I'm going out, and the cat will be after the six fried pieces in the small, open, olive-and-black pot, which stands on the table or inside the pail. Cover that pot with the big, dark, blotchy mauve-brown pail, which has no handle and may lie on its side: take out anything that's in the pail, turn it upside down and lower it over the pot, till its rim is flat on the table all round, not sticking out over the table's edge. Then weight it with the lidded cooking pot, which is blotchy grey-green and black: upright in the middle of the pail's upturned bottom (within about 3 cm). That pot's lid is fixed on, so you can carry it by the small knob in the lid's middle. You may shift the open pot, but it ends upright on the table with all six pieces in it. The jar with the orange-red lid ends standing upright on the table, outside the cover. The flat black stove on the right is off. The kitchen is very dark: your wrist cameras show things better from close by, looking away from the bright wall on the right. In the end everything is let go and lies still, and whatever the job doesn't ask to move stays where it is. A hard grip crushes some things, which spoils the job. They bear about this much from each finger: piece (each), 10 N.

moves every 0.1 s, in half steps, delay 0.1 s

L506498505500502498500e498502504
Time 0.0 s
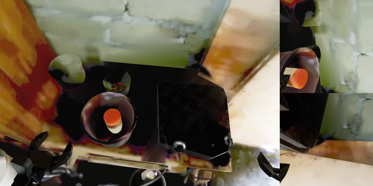C561 R622691296471529591595498531094e588715191 L428688306530525592595503468095e426713182

L524492518503506494500e490504519
L547482536505512490500e481508540
L575476550505518486500e471510563
L595468560507522483500e465510581
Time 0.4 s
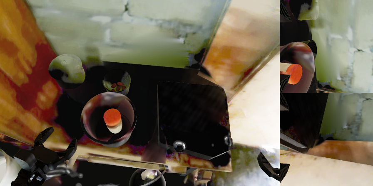C561 R622691296471529591595498531094e588715191 L437685313539520590592497461095e422714190

L616468560503526484500e460504594
L629470555499530486500e453494606
L636478547493532493500e452484615
L633492535488530499500e450470617
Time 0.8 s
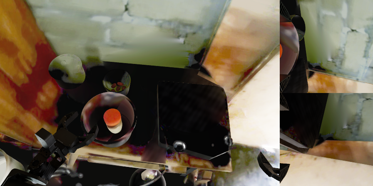C561 R622691296471529591595498531094e588715191 L463680324557516580582487444095e413712209

L622506524485528507500e450458615
L604528515479524516500e449444609
L577544509478518524500e450434599
L545558506476512530500e453426584
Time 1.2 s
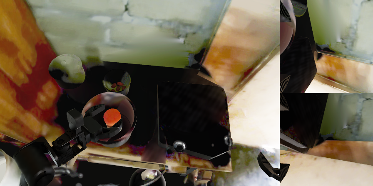C561 R622691296471529591595498531094e588715191 L484685327567533566573485433095e403702231

L512566503475504532500e456422570
L480566506477498536500e459420556
L454562506479494536500e462422543
L438554507481490534500e466428529
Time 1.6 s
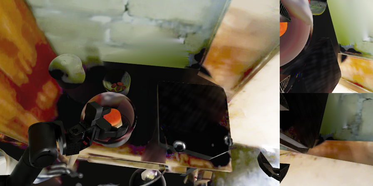C561 R622691296471529591595498531094e588715191 L482698328556559558576492436095e394687243

L432544508482488530500e472438520
L436532505488490523500e477450512
L446522505491492517500e482464504
L466512501495494510500e490478503
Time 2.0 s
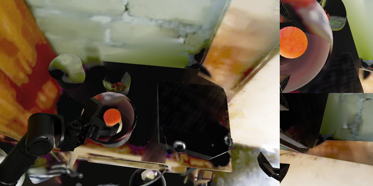C561 R622691296471529591595498531094e588715191 L469705328541573555581499442095e390677246

L486504501498496504500e496490502
hold
hold
hold
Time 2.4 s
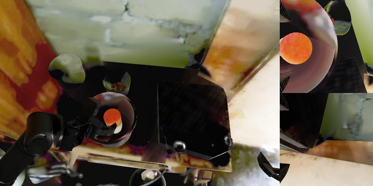C561 R622691296471529591595498531094e588715191 L468706329538574555582500443095e389675246

hold
L501510506
L505520510
L511526507
L511526507
L511526507e504502504
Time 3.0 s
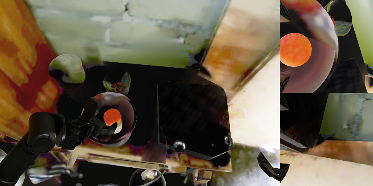C561 R622691296471529591595498531094e588715191 L469710331538574556582500443095e390677247

L511526507e502500504
L507526509
L507524511
L511524509
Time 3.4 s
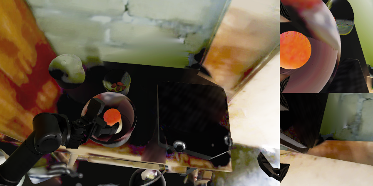C561 R622691296471529591595498531094e588715191 L470714333538574556583500444095e391678247

L511526507
L511526507
L509526507
L508524505
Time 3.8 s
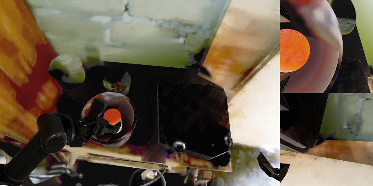C561 R622691296471529591595498531094e588715191 L471719335538574556582500443095e393680248

L508522505
L506514501498502500460
L504506498498502500460
L502500500500500500460
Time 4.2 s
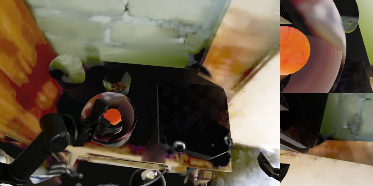C561 R622691296471529591595498531094e588715191 L472722336538574555582500443083e394681248

L502502500500500500460
L502502500500500500460
L502502500500500500460
L502492500
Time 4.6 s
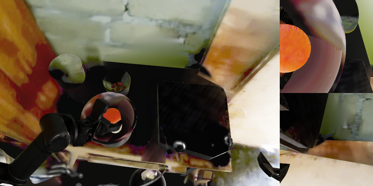C561 R622691296471529591595498531094e588715191 L472722336538574555582500443076e394681249

L502480500
L500472500
L501466506
L499466506
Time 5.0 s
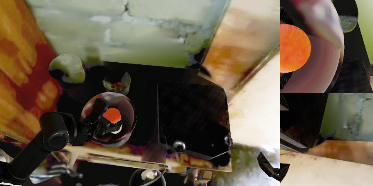C561 R622691296471529591595498531094e588715191 L473719335538575554582500443076e394680250

L501466506
L501476506
L500486504
L500492504
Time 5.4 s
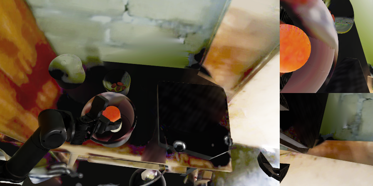C561 R622691296471529591595498531094e588715191 L473715335538575554582500443076e394679251

L500492504
L500492504
L500494502
L500494502
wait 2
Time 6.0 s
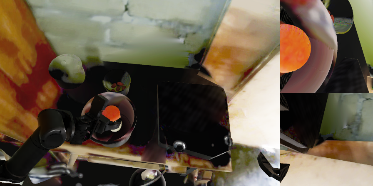C561 R622691296471529591595498531094e588715191 L472715336538574555582500443076e393678250

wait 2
L492462503506500496490e488486495
L472366502519504488490e460450481
L453266486535510487490e436412461
L450220456545516490490e431392446
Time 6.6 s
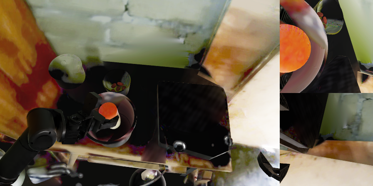C561 R622691296471529591595498531094e588715191 L468690334546565561580501440076e388670246

L468258426542518498490e443398439
L483348437528512504490e466430453
L493442470512504503490e486472479
L497492494
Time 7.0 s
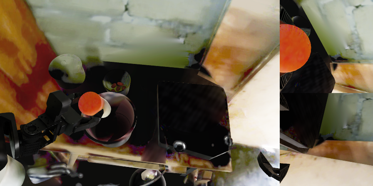C561 R622691296471529591595498531094e588715191 L464656322552551568574513434076e379656238

L498504500
hold
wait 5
L491500515500496498490e502504504
L466500549499486494490e507516511
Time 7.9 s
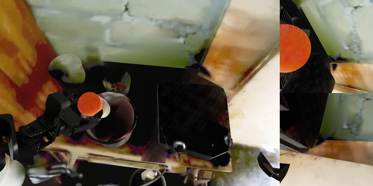C561 R622691296471529591595498531094e588715191 L463656323551551569575513435076e379657238

L432508592499472490490e514532521
L394528623497460488490e520546526
L363562636491450487490e526556528
L340602628483444487490e532562527
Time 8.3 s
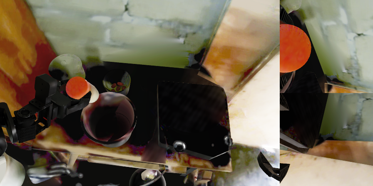C561 R622691296471529591595498531094e588715191 L442661347534549580590506458076e383664242

L330646607475442490490e536566525
L334680574469444495490e538566519
L350696535466450497490e537562513
L380688502466458499490e535554507
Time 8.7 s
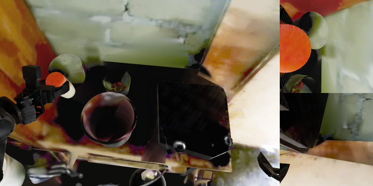C561 R622691296471529591595498531094e588715191 L407695364503564577600499497076e389677246

L414654485472468500490e528542504
L455596486482482500490e518526502
L485536493492494499490e508510501
L498504500
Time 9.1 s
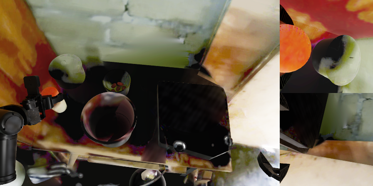C561 R622691296471529591595498531094e588715191 L395718361492575566599500513076e394683246

L502494502
L502496502
L502496502
L504496502
L502498502
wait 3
L500510500
L500520500
L502528498
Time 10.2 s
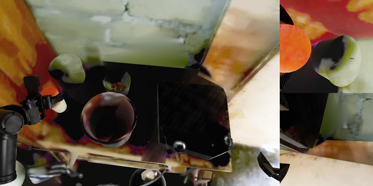C561 R622691296471529591595498531094e588715191 L395718362492574567599499513076e394684246

L500528498
L500522498e489496489
L500520496e489494489
L494514495498498502519
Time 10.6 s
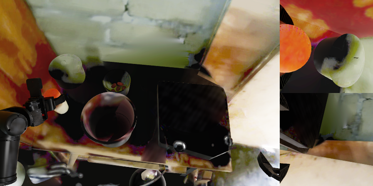C561 R622691296471529591595498531094e588715191 L396722362492574567599499512076e393684245

L496510496498500500519
L500504498500500500517
L496506496500500500508
L498508496
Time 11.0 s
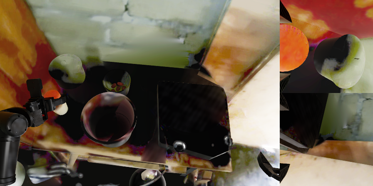C561 R622691296471529591595498531094e588715191 L396722362492574567599499512094e393684244

L496508496
L498506496
L500504498
L499494494
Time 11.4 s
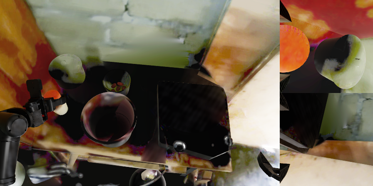C561 R622691296471529591595498531094e588715191 L395723362492574567599499512094e392684244

L501482490
L501474488
L503474488
L503476488
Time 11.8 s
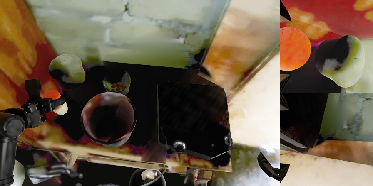C561 R622691296471529591595498531094e588715191 L395719359492574566599500512094e391683243

L503474490
L501474492e483480493
L501472492e481476494
L499472492
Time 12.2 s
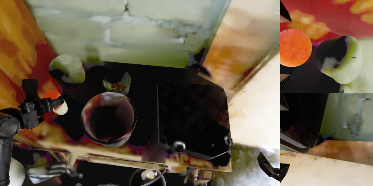C561 R622691296471529591595498531094e588715191 L395714357492574566599499513094e390681242

L503472494
L501470494
L501470494
L502480498e488480497
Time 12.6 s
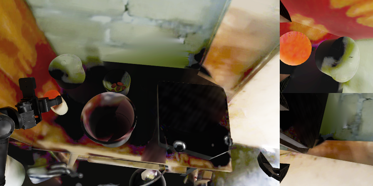C561 R622691296471529591595498531094e588715191 L396709355492574566599500512094e388679242

L500490502e490484497
hold
hold
hold
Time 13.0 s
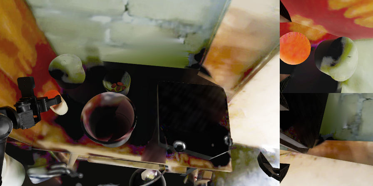C561 R622691296471529591595498531094e588715191 L396708355492574567599499512094e386676241

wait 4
L526488500502506500500e496494498
L590464490506524496500e485478491
L664446468509546489500e474462480
L699454435505556486500e470454474
L685478410497552486500e474456474
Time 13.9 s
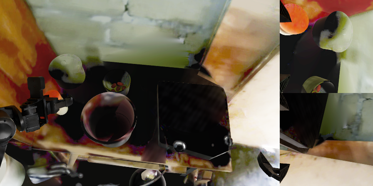C561 R622691296471529591595498531094e588715191 L425699348517571569598491485094e383671238

L622496425495536490500e482470481
L549502466498516496500e493486491
L511504491
L502502498
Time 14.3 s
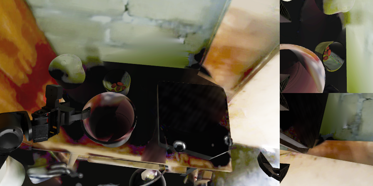C561 R622691296471529591595498531094e588715191 L440699339531571563594486470094e380666236

hold
hold
L504510502500500500460
L506520503500500500460
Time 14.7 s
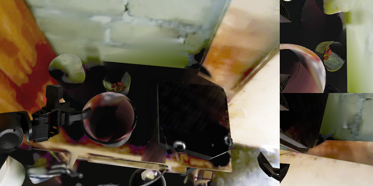C561 R622691296471529591595498531094e588715191 L440699340530571564594487470090e381667236

L510528503500500500460
L510530503498500500470
L510530503498500500485
L508528505500500500492
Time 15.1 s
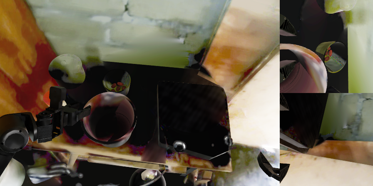C561 R622691296471529591595498531094e588715191 L441704341530571564595487470045e381669236

L508528505
L510530503
L510530503
L508528505
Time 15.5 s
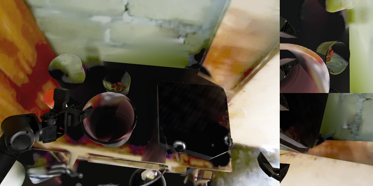C561 R622691296471529591595498531094e588715191 L442709342530571564595487470043e383672236

L506526505
L506524503
L504514502498500498460
L504508500498500498460
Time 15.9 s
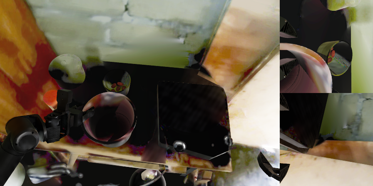C561 R622691296471529591595498531094e588715191 L443713343530571564595487470032e383674237

L502502500500500500468
L502502498500500500488
L502500498500502500489
L502500500500500500489
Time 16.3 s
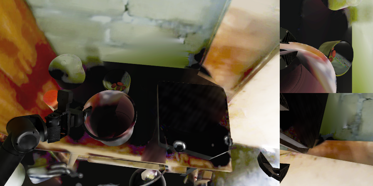C561 R622691296471529591595498531094e588715191 L444713343530571563594487470011e384674237

L500500500500500500489
L500492500
L500484500
L500476502
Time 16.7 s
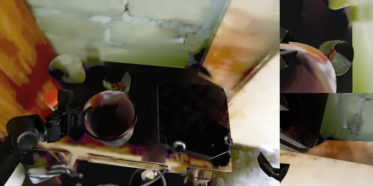C561 R622691296471529591595498531094e588715191 L444713343530572563594487469011e384674237

L498474504
L498474502
L498474502
L496482502
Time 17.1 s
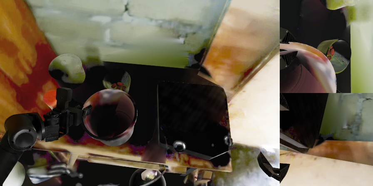C561 R622691296471529591595498531094e588715191 L444708343530571563594487470011e384673238

L496490504
L498496502
hold
hold
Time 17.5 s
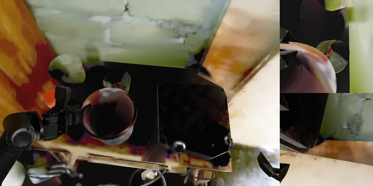C561 R622691296471529591595498531094e588715191 L443707343530571563594487470011e383672238

hold
L500488498508502499490
L499476494516504501490
L499474488518504502490
L501478486518506502490
L501480486518506502490
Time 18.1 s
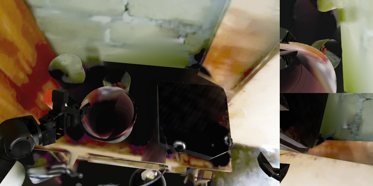C561 R622691296471529591595498531094e588715191 L443701342532562571593491465011e379668231

L501478486518506502490
L501480484518506504490
L501480484518506504490
L502482482520506502490
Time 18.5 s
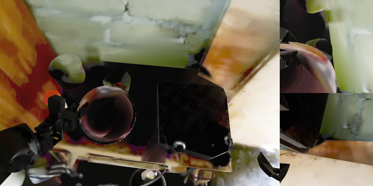C561 R622691296471529591595498531094e588715191 L443695340534552578592499461011e376664222

L500482482522506502490
L500484480526508502490
L500482480530508501490
L502484478532508501490
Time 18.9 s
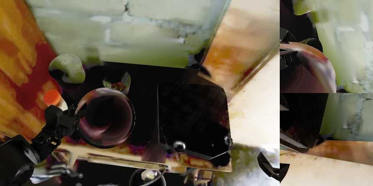C561 R622691296471529591595498531094e588715191 L443691337537536586590510457011e378672212

L502488476534510503490
L502496476536510503490
L502504476534510501490
L502514474532510501490
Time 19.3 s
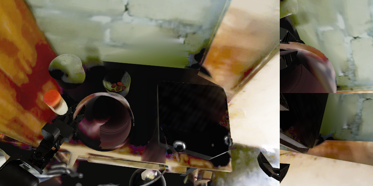C561 R622691296471529591595498531094e588715191 L444687333544512589586525455011e383683199

L498516476534510501490
L498522478532510501490
L496526480532508503490
L498524482532508501490
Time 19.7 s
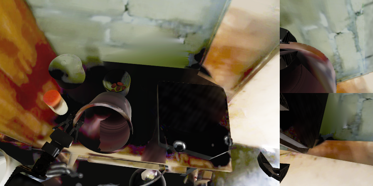C561 R622691296471529591595498531094e588715191 L444689328550490586581539457011e390691194

L499528484528508502490
L499528488526506502490
L497528490524504502490
L499528490520504500490
